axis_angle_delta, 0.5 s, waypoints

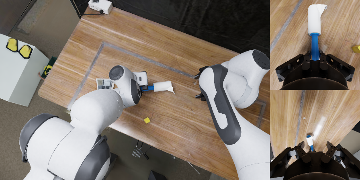R 625 -86 229, -10 24 -97, -94 -34 1, 85. L 569 166 34, 17 -30 -94, -89 -46 -1, 28. Camera 311 103 1036, 23 9 -97, 38 -93 0

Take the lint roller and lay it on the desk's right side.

right position: 0.0 0.0 0.0; rotation: 0.00 0.93 0.37 0.1
left position: 0.6 -8.2 8.1; rotation: 0.05 0.02 -1.00 4.9; gripper: 0.0
